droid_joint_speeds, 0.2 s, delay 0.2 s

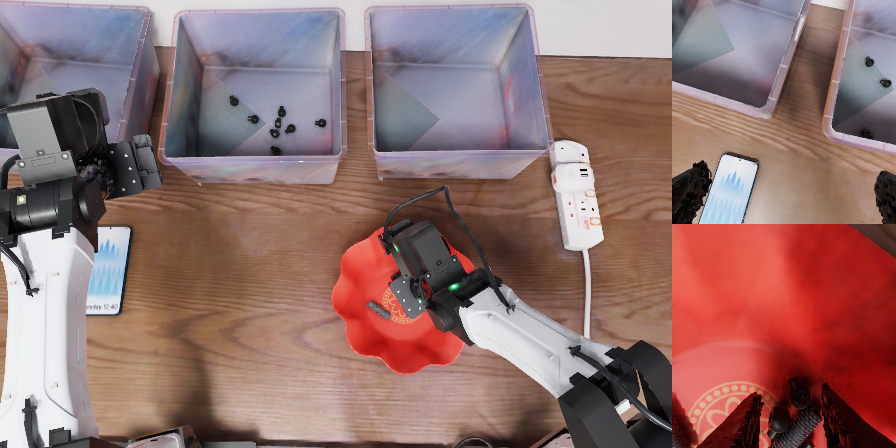R joints 33 94 44 -16 6 -3, 297 -89 39, 39 10 -91, 53 -83 13, 31. L joints 13 85 77 -43 2 0, 390 345 250, 62 15 -77, 23 -97 0, 89. Camera 57 45 914, 35 0 -94, 2 -100 1

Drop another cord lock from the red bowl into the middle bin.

[-0.02, 0.02, 0.02, -0.03, -0.02, -0.01, 0.64, 0.00, 0.00, 0.00, 0.00, 0.00, 0.00, 0.00]
